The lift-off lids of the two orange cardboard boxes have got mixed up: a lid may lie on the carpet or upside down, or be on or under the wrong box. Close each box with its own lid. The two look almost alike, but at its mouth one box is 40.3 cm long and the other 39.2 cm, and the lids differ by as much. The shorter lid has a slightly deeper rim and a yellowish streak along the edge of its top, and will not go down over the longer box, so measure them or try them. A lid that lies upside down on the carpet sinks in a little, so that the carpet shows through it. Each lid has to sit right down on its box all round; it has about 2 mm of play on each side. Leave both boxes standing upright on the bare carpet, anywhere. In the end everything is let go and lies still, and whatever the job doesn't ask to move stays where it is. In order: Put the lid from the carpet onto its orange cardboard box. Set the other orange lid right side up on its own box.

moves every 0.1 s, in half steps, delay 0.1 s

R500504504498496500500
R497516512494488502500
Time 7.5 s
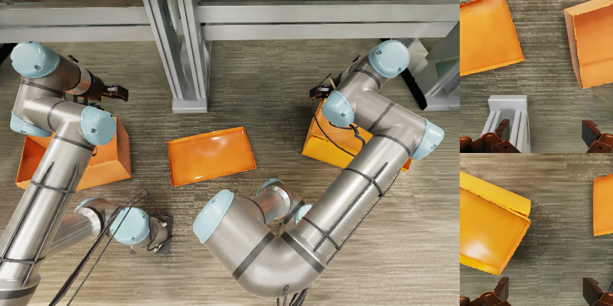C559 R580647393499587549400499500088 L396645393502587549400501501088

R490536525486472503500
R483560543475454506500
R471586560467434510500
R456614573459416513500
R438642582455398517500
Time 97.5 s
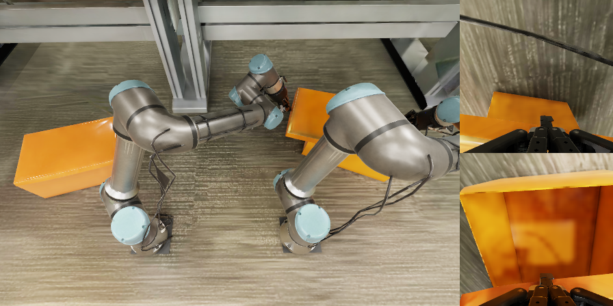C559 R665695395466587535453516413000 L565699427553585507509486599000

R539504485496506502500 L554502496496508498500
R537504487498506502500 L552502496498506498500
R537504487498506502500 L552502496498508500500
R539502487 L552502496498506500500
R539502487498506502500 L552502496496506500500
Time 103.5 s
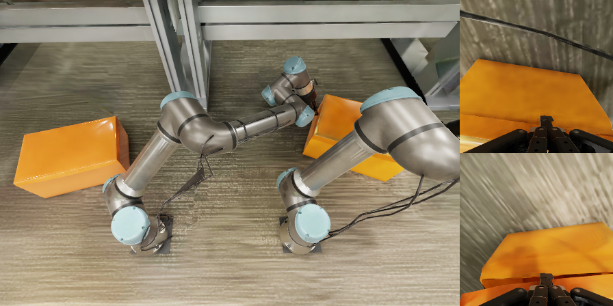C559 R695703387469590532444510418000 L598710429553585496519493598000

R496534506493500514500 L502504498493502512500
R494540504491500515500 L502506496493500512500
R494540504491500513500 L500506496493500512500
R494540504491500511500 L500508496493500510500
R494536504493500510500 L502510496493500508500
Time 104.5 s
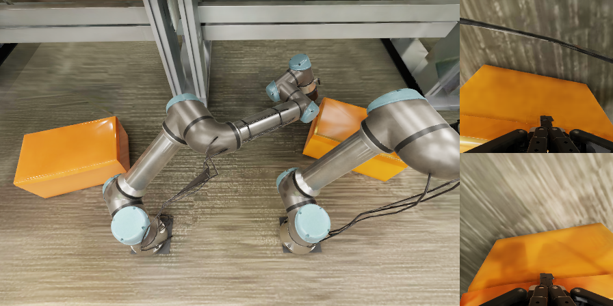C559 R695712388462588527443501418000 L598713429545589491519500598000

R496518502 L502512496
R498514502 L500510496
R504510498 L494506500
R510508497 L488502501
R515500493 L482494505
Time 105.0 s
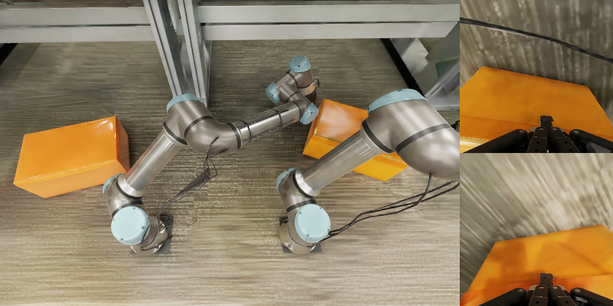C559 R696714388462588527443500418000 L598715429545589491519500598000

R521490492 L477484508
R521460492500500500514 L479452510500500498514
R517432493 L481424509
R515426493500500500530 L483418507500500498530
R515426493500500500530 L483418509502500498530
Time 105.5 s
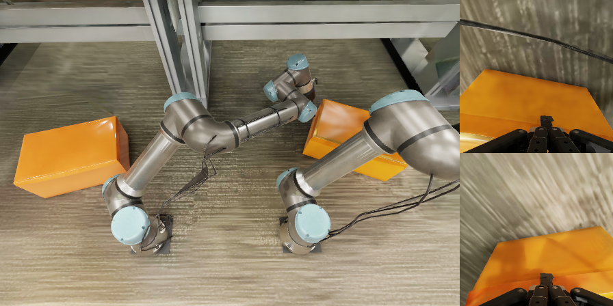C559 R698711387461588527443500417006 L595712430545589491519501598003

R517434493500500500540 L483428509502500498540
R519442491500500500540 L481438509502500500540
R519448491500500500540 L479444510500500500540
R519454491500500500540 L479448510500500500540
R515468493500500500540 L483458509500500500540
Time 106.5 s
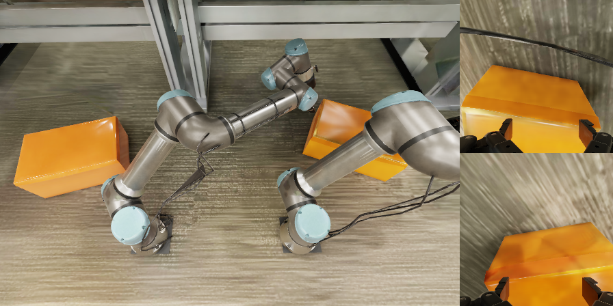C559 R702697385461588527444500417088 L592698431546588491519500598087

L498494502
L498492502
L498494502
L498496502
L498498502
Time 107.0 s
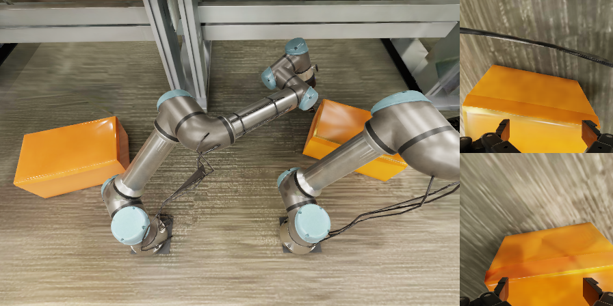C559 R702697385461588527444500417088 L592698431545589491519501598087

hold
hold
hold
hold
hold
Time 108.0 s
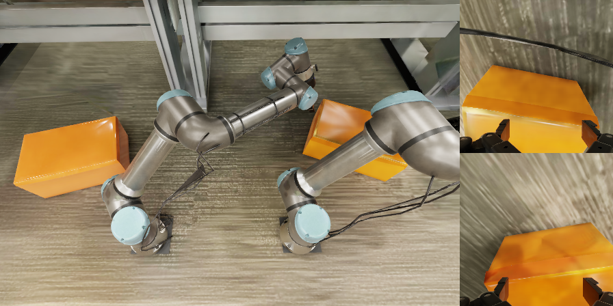C559 R702698385461588527444500417088 L591698432546589491519500598087

done
